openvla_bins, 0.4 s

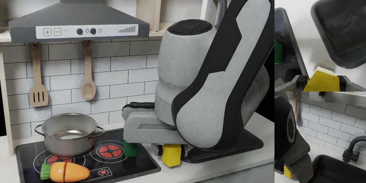R 71 124 656, -4 79 61, 100 3 2, 38. Camera 460, 6 -92 -38

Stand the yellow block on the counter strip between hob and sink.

129 129 128 127 127 128 100
